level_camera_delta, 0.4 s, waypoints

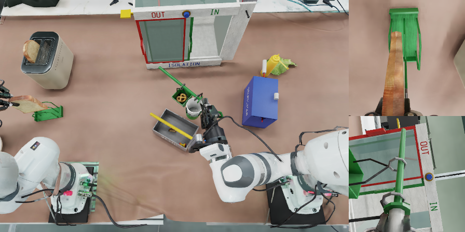R 105 728 308, -20 5 98, 17 -98 8, 18. L -704 828 362, 57 82 10, -17 0 99, 19. Camera 1037, -1 94 33, 100 1 0

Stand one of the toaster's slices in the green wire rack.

R500500500500500500482 L503515499500498500500
